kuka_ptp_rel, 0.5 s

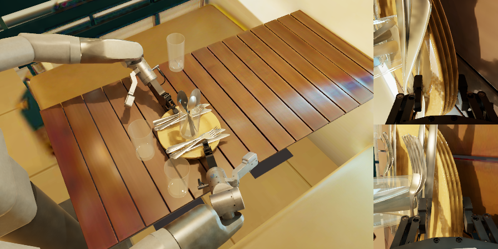R joints 51 26 -52 -44 98 56 17, 593 -97 35, 33 82 -46, 5 -50 -86, 35. L joints -60 31 75 -43 59 -57 13, 568 106 35, 23 -82 -52, -5 52 -85, 34. Camera 301 -463 847, 28 50 -82, 87 -49 1

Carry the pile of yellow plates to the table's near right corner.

R: PTP_REL {A1 0.92, A2 0.25, A3 -2.42, A4 1.18, A5 0.47, A6 -0.50, A7 1.55}
R: GRIP(0.0)
L: PTP_REL {A1 -0.12, A2 -0.30, A3 0.79, A4 1.36, A5 0.97, A6 -0.23, A7 2.05}
L: GRIP(0.0)
